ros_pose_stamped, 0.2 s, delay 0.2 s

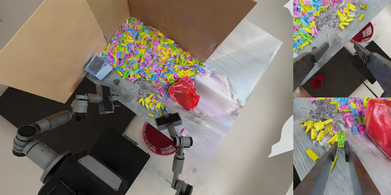R 542 -84 56, 45 50 -74, 77 -64 3, 16. L 405 189 180, 29 -29 -91, -71 -71 0, 60. Camera 391 -46 1232, 13 9 -99, 57 -82 0
right_pose: {position: {x: 0.5418, y: -0.0844, z: 0.0557}, orientation: {x: -0.845, y: -0.399, z: -0.329, w: 0.138}}
right_gripper: {position: 0.0159}
left_pose: {position: {x: 0.4052, y: 0.1890, z: 0.1795}, orientation: {x: 0.903, y: -0.375, z: 0.193, w: 0.081}}
left_gripper: {position: 0.0600}

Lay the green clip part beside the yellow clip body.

right_pose: {position: {x: 0.4892, y: -0.1416, z: 0.0447}, orientation: {x: -0.875, y: -0.325, z: -0.342, w: 0.107}}
right_gripper: {position: 0.0002}
left_pose: {position: {x: 0.4052, y: 0.1889, z: 0.1795}, orientation: {x: 0.903, y: -0.374, z: 0.193, w: 0.081}}
left_gripper: {position: 0.0604}
